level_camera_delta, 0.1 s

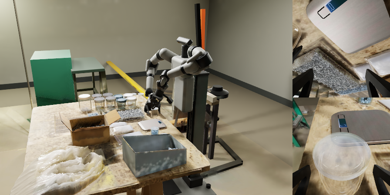R 63 800 1852, 25 32 -92, -97 0 -26, 84. L 56 689 1714, -33 94 11, -29 0 -96, 68. Camera 831, 0 34 94, 100 0 0

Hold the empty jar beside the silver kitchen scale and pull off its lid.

R500500500500500500501 L505501515500508500502
